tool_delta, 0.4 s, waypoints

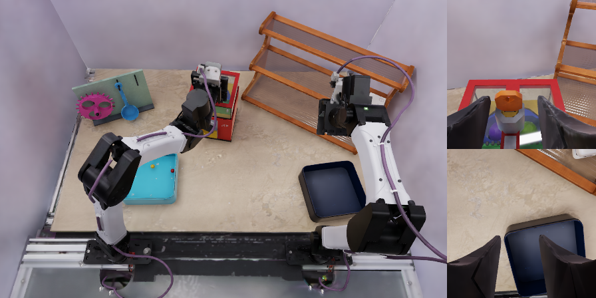R 327 745 482, 3 82 56, 100 0 -5, 44. L -15 699 643, 20 -7 98, 98 1 -20, 53. Camera 963, 2 88 48, 100 -2 0

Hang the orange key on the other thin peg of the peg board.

R500500500500500500501 L498499500500499500496
